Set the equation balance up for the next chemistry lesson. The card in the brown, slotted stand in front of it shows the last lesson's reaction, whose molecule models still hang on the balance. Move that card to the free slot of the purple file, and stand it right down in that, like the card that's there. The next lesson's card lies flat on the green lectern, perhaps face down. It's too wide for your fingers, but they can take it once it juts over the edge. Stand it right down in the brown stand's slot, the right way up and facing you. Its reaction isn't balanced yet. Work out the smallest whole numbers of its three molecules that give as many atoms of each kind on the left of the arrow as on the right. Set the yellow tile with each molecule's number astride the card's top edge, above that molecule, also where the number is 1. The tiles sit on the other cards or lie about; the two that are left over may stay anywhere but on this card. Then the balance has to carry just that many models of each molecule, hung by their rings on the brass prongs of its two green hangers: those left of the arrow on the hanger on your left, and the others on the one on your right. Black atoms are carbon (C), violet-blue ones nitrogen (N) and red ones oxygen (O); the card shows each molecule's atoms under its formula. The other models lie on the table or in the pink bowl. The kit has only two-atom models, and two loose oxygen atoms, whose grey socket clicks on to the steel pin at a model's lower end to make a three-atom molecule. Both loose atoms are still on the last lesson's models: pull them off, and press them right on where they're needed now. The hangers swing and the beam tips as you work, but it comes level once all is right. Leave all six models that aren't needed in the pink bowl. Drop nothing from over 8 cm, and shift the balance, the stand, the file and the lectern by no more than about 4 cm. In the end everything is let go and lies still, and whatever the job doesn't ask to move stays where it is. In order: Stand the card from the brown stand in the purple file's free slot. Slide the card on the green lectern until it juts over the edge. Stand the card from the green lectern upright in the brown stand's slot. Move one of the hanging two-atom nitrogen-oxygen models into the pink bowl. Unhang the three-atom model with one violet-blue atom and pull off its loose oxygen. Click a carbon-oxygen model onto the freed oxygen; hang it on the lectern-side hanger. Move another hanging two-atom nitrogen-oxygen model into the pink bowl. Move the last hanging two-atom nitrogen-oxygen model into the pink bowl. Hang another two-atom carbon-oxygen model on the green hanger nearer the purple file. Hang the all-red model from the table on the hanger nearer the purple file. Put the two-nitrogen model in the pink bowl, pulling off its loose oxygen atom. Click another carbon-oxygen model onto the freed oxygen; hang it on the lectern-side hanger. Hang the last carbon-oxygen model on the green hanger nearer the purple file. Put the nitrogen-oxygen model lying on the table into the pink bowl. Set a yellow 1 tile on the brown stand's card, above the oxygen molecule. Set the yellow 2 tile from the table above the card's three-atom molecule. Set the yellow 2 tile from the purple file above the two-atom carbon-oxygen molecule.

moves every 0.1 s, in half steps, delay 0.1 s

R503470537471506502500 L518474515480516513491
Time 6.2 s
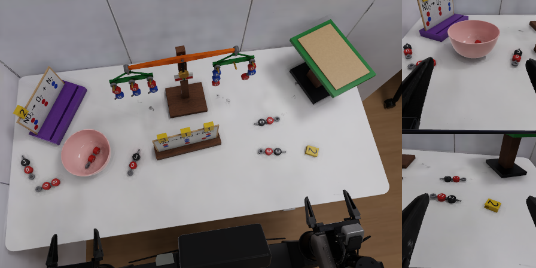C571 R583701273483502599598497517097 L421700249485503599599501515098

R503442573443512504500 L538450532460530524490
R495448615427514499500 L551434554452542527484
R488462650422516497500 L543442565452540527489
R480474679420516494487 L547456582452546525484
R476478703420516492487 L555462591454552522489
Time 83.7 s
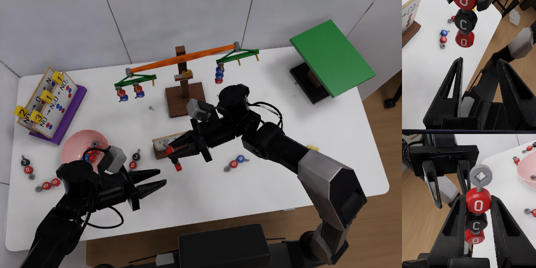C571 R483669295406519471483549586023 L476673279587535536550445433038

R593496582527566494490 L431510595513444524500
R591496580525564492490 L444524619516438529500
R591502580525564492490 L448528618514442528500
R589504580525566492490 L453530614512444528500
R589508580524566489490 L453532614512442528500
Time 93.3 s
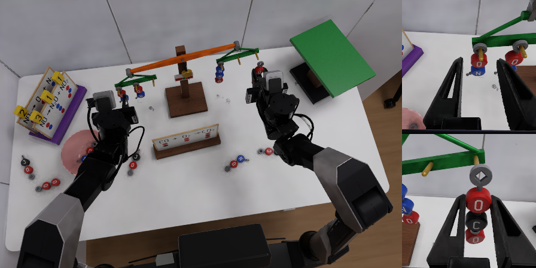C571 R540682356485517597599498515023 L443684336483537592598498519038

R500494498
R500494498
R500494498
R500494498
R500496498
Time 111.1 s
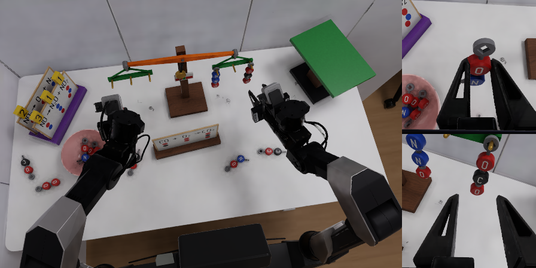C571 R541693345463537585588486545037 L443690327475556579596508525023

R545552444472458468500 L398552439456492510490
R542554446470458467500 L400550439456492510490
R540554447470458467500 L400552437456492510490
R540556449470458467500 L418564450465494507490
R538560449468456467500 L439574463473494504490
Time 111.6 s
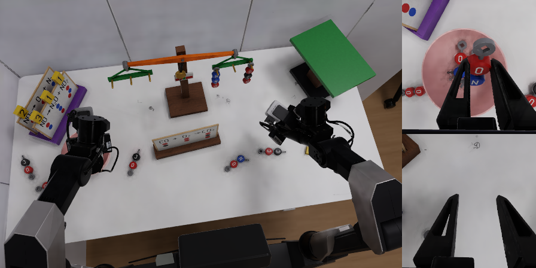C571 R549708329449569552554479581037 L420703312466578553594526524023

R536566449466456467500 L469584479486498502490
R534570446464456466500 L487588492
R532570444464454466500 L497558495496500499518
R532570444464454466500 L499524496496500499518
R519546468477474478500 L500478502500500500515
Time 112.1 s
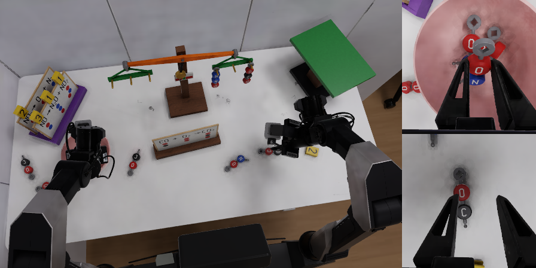C571 R557722314460591512510492599037 L414720308463582544593530522031

R505522493489494492500 L500452502
R499506504 L499436504
L499434504
L499458504
L499482504
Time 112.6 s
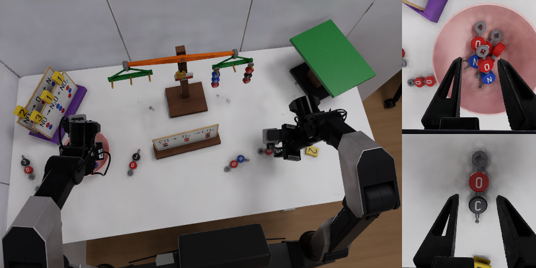C571 R559727311466594501503500600037 L414708308463582545593529523040

hold
hold
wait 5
R494524501
R488546502
R486554496
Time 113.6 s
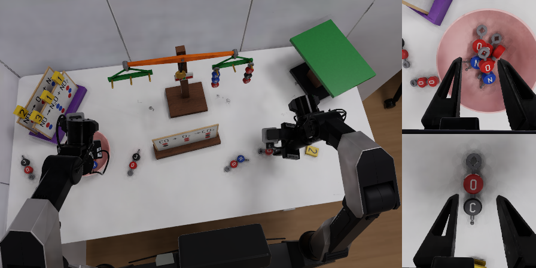C571 R558728313466594504503497600037 L414707308463581545593529523040

R487554492
R491532493
R497516493
R501506496498500500462
R500504498498500500462
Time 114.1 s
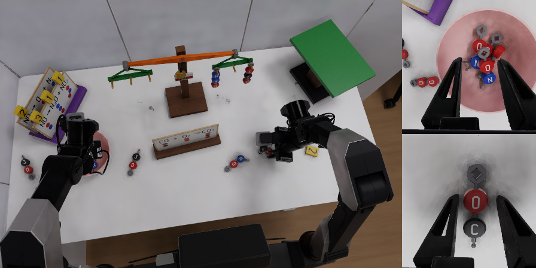C571 R556736313466594503503498600030 L414707308463581545593529523040

R500504498498500500476
R500504498498500500477
R501504496498500500477
R501504496
R500484498
R500462498
R500448502
R499444504
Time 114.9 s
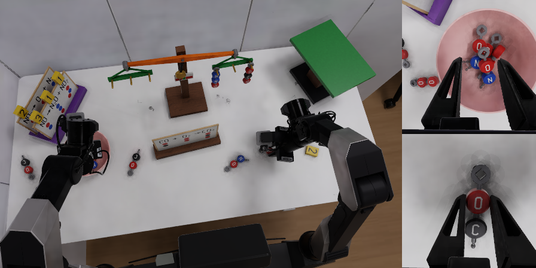C571 R556733312467594500502501600023 L414707308463581545593529523040

R499462504
R500482502
R500494498
hold
hold
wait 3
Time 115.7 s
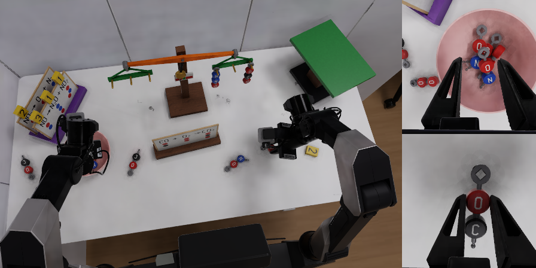C571 R556727312466594501502500600023 L414707308463581545593529523040

hold
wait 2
R457472504516516516490 L484504484502470488500
R414444506531532535490 L470510467505442479500
R389420500544532545490 L461512462503430476500
R387412496548530545490 L461512462503430476500
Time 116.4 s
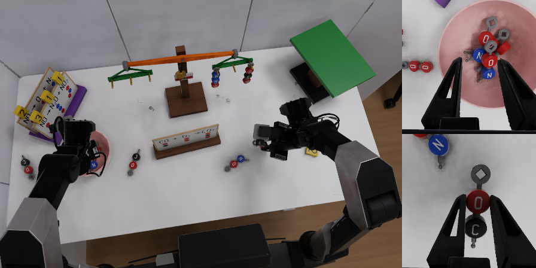C571 R546722314455587519521490597023 L410708304462585537586519547040

R388412494546530545490 L459510464503430476500
R386414489544530545490 L461510462503430476500
R383418487544528545490 L459512464503428476500
R381424485542526545490 L457514465503430476500
R378434490538526542490 L454518467504430474500
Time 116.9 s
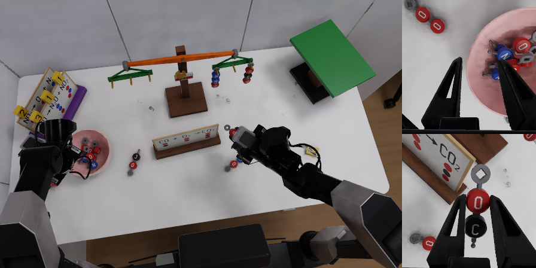C571 R521700317443549566560471574023 L401712294465592516544501590040

R373446496537526540490 L452522467504428474500
R369466509533526537490 L448528470503426476500
R366476521531526535490 L445532474503428476500
R367496537526526530490 L441536477503428476500
R369510550524524528490 L439540477504426474500
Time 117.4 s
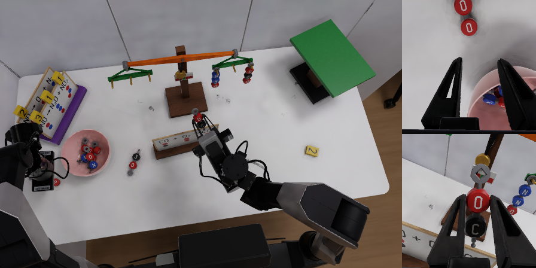C571 R496681321456502590588480543023 L390718287481598502481494598040

R374520562523522526490 L436544479504426474500
R377528569523524524490 L436544479504428474500
R403538569516518514490 L459528488502458486500
R428550564509510507490 L481510493499486496500
R464546541502506500490
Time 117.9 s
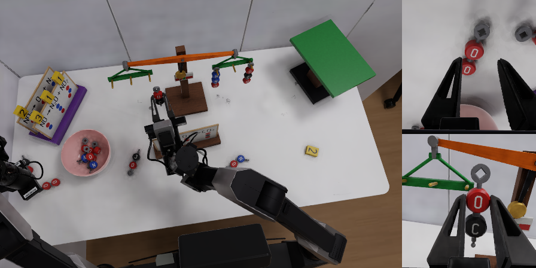C571 R471677335475476594597495524023 L378727283500600500435500576040

R489534523 L500496502
R501516508
R501500504
R503500505
R503500505
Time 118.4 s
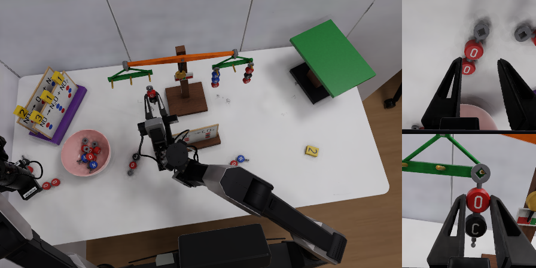C571 R467683338476477594597494523023 L377727283500600500435500576040

R503502505
R503502505
R503502505
R503502505
R502502502
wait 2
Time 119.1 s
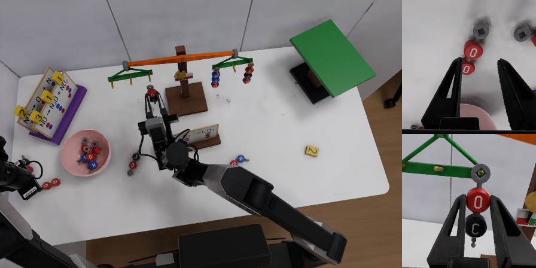C571 R467683339477476594597494523023 L377727283500600500435500576040

hold
R503504508
R504510517
R504508515
R500506516
R494508515
R496508516
R496510516
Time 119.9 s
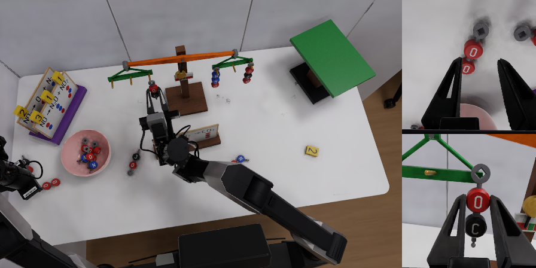C571 R468682342478475594598495521023 L377727283500600500435500576040

R494510515
R493510517
R496510514
R499510508
R501506506
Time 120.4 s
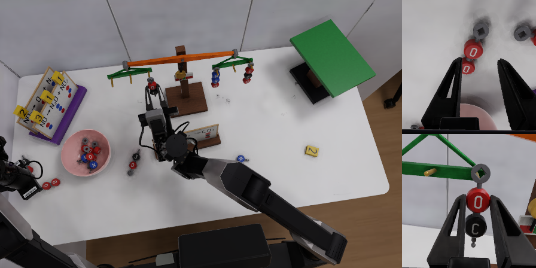C571 R467683344477475594597495522023 L377727283500600500435500576040

R501506504
R501506504
R501506504
R501506504
R501506506
R501506504
R501506504
R499504504
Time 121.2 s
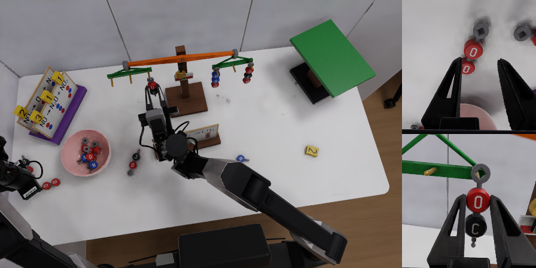C571 R467683345477475594597495522023 L377727283500600500435500576040

R500504502
R502504502
R502504502
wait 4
R498506500
R496512497
R494514497
R496512497
R496508497
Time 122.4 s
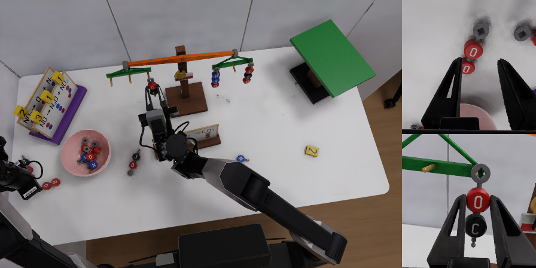C571 R467684345477475594597495522023 L377727283500600500435500576040

R496502497
R496502497
R496504497
R496504497
R496504497
R496504497
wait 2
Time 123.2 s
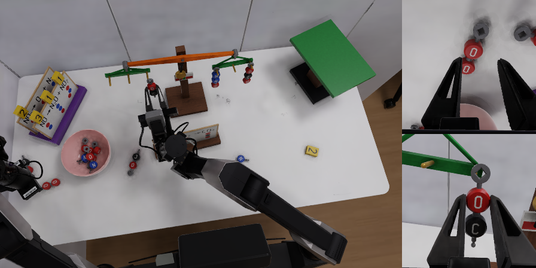C571 R466685345477475594597495522023 L377727283500600500435500576040

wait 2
R503494492
R504488486498502500490
R507482481
R505478479498502500490
R505472479
